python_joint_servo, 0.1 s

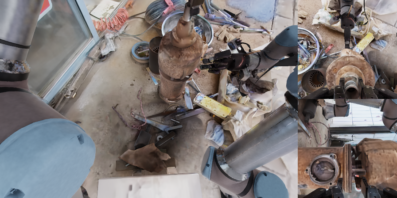R joints 62 -69 100 -36 -32 -86, 483 -231 246, -6 100 -4, 1 4 100, 36. L joints -122 -117 -31 -115 80 -125, 468 -108 508, 2 -20 -98, -100 -6 -1, 26. Camera 79 4 754, 41 1 -91, 2 -100 -1
right.servo_j([1.089, -1.198, 1.752, -0.622, -0.554, -1.493])
right.gripper.move(0.036)
left.servo_j([-2.122, -2.038, -0.546, -2.002, 1.403, -2.175])
left.gripper.move(0.026)

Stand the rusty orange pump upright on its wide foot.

right.servo_j([1.057, -1.191, 1.713, -0.584, -0.587, -1.498])
left.gripper.move(0.055)
